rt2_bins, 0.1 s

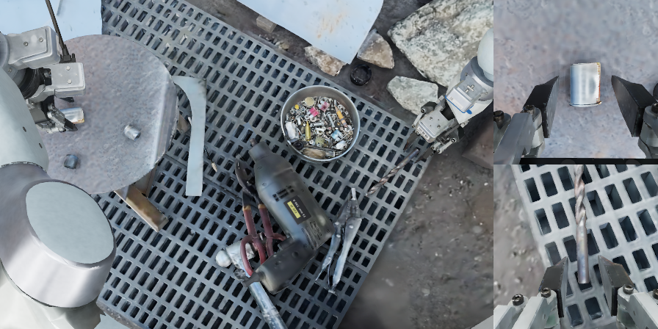R 366 -261 17, -10 48 -87, 98 21 0, 29. L 638 271 321, -8 -22 -97, -94 34 0, 46. Camera 167 228 1373, 24 -14 -96, -50 -87 0

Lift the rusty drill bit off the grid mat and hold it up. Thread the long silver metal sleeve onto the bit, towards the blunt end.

0 128 128 127 128 128 128 185 128 129 127 128 128 128 138
